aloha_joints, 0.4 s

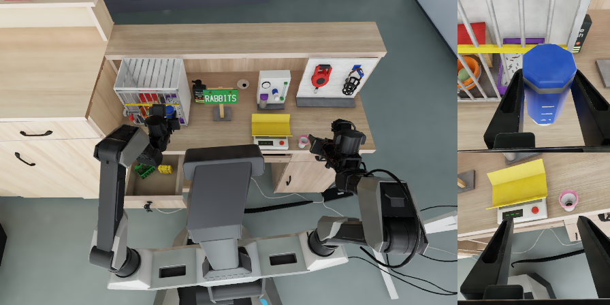R joints -7 70 -18 -26 8 15, 288 -344 268, 84 2 -55, -17 -95 -28, 55. L joints -21 135 -54 -72 14 -2, 513 171 181, 95 -12 -27, -12 -99 3, 38. Camera -109 -16 997, 46 -3 -89, -10 -100 -2
[-0.362, 2.352, -0.938, -1.256, 0.240, -0.032, 0.36, -0.117, 1.227, -0.319, -0.462, 0.131, 0.260, 0.52]

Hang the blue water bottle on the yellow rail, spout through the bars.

[-0.347, 2.371, -0.921, -1.306, 0.233, 0.000, 0.00, -0.152, 1.214, -0.310, -0.466, 0.145, 0.216, 0.52]
